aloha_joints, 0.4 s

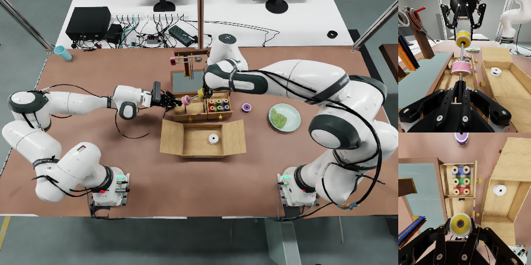R joints 57 19 -13 -103 19 129 121, 442 -11 216, -2 22 -97, -100 -7 1, 57. L joints 54 79 -64 -140 62 178 40, 433 137 124, 7 -90 -43, -100 -8 0, 17. Camera -110 8 1027, 37 1 -93, 0 -100 -1
[0.947, 1.377, -1.120, -2.436, 1.089, 3.107, 0.690, 0.20, 1.001, 0.332, -0.223, -1.802, 0.329, 2.256, 2.115, 0.65]

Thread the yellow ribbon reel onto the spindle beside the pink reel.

[0.945, 1.384, -1.127, -2.438, 1.088, 3.105, 0.690, 0.00, 0.996, 0.317, -0.225, -1.825, 0.333, 2.273, 2.093, 0.19]
